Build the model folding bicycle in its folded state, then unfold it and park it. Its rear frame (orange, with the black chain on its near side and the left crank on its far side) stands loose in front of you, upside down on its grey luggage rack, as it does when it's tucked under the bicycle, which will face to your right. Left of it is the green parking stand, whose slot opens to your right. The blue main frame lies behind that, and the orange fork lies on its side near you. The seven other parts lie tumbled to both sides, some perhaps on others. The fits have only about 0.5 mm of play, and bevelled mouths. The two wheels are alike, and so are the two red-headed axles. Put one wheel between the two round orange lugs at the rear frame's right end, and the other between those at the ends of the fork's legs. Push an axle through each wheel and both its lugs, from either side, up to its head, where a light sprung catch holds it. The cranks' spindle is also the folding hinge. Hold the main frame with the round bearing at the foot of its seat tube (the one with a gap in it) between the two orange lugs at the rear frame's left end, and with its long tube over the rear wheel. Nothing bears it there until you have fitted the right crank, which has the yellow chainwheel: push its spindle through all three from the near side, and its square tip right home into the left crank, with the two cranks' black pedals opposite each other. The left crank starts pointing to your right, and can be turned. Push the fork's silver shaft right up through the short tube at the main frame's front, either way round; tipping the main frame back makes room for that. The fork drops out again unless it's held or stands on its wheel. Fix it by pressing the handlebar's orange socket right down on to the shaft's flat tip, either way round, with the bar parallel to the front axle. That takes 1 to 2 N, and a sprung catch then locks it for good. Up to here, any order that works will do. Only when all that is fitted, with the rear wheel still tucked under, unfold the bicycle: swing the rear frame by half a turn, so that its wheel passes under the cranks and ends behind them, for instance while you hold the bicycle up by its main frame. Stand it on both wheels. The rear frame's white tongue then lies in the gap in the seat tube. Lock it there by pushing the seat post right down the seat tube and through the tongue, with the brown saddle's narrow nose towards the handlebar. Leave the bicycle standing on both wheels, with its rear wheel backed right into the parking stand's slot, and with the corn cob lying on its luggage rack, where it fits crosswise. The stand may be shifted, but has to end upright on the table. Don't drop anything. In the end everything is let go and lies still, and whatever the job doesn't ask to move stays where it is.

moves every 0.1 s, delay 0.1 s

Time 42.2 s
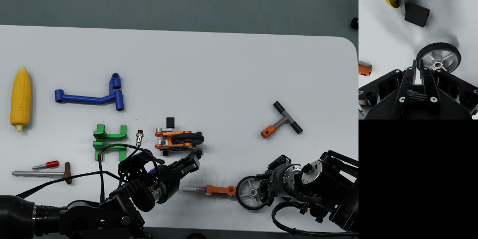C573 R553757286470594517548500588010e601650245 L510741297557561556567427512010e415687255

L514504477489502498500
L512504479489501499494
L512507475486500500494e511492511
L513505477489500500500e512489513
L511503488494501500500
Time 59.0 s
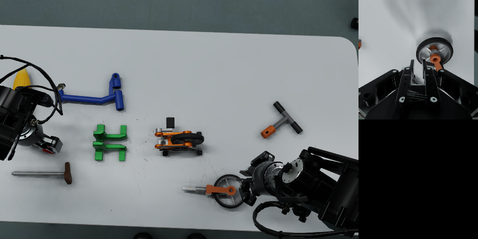C573 R541748286469593517546499589019e597645249 L406761309499600495595500470070e413657266

L501500500500500500509
hold
hold
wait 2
L500480501
L501460502
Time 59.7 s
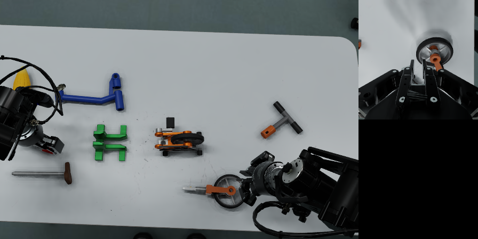C573 R541748286469593517546499589019e597645249 L406760309498600494595500470080e413656266

L499468505
L498488504
L498500498
L498500498
L498500499
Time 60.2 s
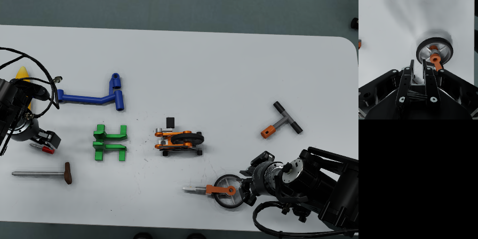C573 R541748286469593517546499589019e597645249 L407751310499600495595500470080e412648266

L498500499
hold
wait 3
L501500499501492502491
L502500499502485504491
L503498498503484504494
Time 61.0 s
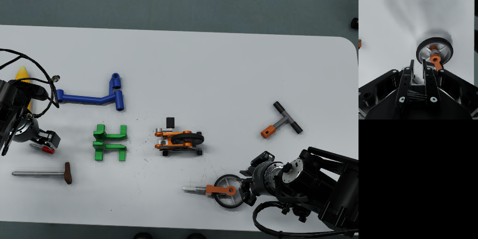C573 R541748286469593517546499589019e597645249 L406752309497600496598502478075e411647266

L503498499503484504500
L503498499503483504490e506490502
L504498500503483504490e508490503
L505498500504485504484
L505498500504485504489
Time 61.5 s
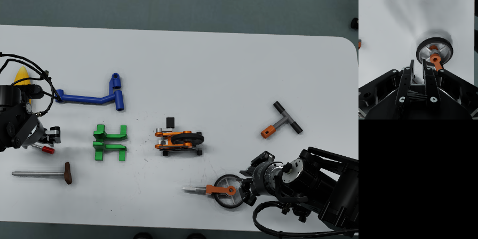C573 R541748286469593517546499589019e597645249 L407751308490600500599510511061e412643266

L504499498504484504493
L504499500505484504500
L505499499504484503490
L505498499504484503490e514492504
L505499499505484503484e517491505
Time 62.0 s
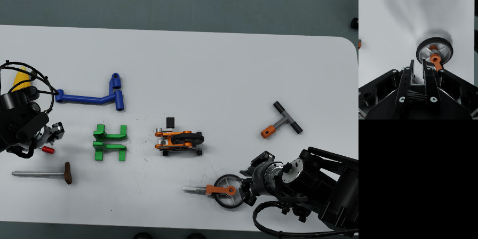C573 R541748286469593517546499589019e597645249 L408751307483599503589514543047e413640266

L507498502506485503489
L506498500506485503494
L505499499505484503500
L506499499505484503500e517495504
L505499500506484502500e520494505
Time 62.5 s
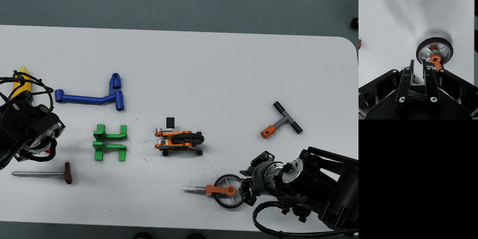C573 R541748286469593517546499589019e597645249 L410750305476597507570512570034e418638267

L506498501507486503500
L506498501507485503500
L507499499507485502500
L505499499507485502500
L505500499507485501500e513499502
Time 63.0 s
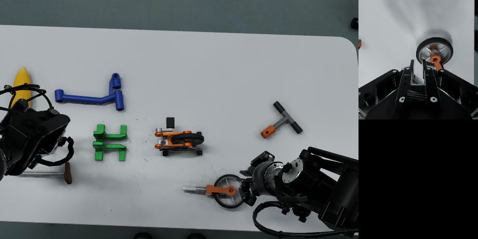C573 R541748286469593517546499589019e597645249 L412750305469595511545504589034e423636268

L505500500507485501500e514499503
L505499502504493502500
L504500502
L502500501
hold
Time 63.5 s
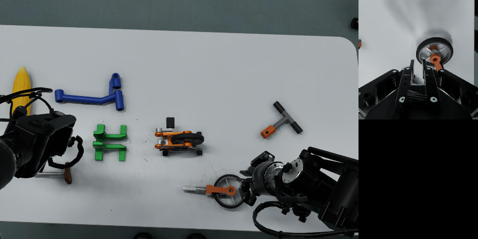C573 R541748286469593517546499589019e597645249 L413750304466593512530498595034e427637269

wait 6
L499507501
L498513501
L497516499
L497513499
L497510499
L497509499
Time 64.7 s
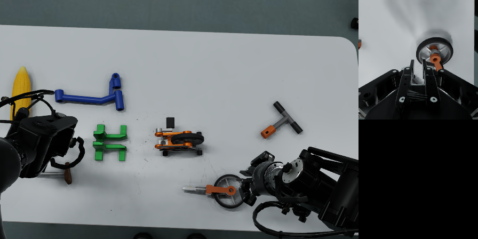C573 R541748286469593517546499589019e597645249 L412755305466593513529498596034e427641270

L497508499
L497508499
L498508500
L498506499
L498504499
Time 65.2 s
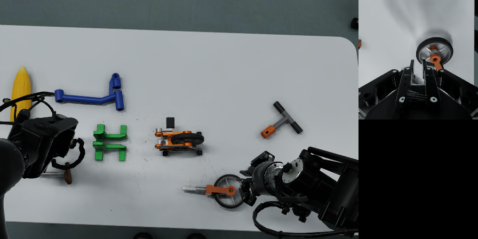C573 R541748286469593517546499589019e597645249 L412758305466593513529498596034e427644270

L498502499500500500471
L498502499500500500471
L498501498500500500483e504500501
L498501498500500500491e504500501
L500501498499501500491
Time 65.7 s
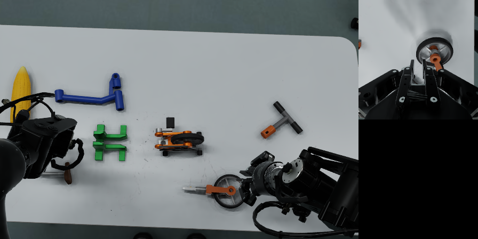C573 R541748286469593517546499589019e597645249 L411759306466593513529497596014e428644270

L502501499499500500491
hold
hold
hold
hold
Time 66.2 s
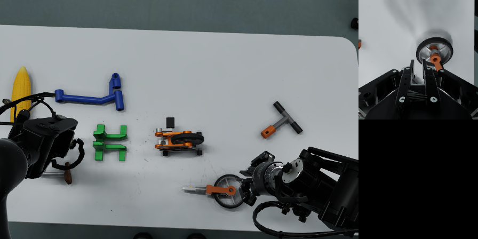C573 R541748286469593517546499589019e597644249 L411759305466593513529498596014e428643270

R498489502505493501500 L504482499501504498490
R497477504511487502500 L507463498501507496490
R497473506512486502500 L512460502504511494490
R496474506512486502500 L519468503505514492490
R494477508511487501493 L525477496504514492490
R494481508510488501493 L528480497504513493490
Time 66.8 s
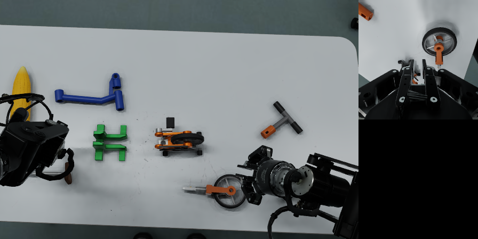C573 R538737289462589526524482595018e600639245 L419746303479596521547491588014e425629266

R495486507508491501500 L523486497503509494490
R496489506506492500500 L525488498503508495490
R494489508507491500500 L530490496503509495490
R493489510508491500500 L533489496504511495490
R493491510508491500500 L533491495504510496490
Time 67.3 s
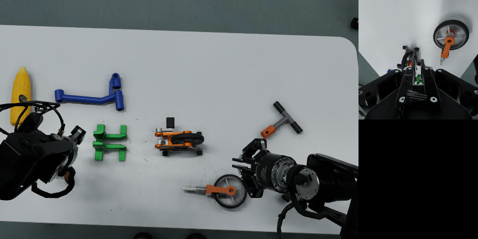C573 R534730293456584531506468594012e600636243 L434740301494596528561481577014e424622263

R493492510508490500500 L534493494503509496490
R492492509508490500500 L535494494503510496490
R495495506505494500500 L520496497502506498490
R495497507505494499500 L520497496502506499490e502500501
R493496510507492499500 L528496496503508498490e505501502
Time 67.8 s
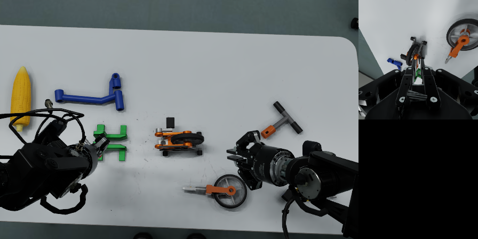C573 R531726298451580535492456589012e600635244 L449737298506594533570473566014e427620263

R490495511507490499500 L534498492502509497490
R494497506504494500500 L520499495502505499490
R494499507504494500500 L520500496502506499490
R492499510507491499500 L528499495502508498490
R491499511507490499500 L535500493503509498490
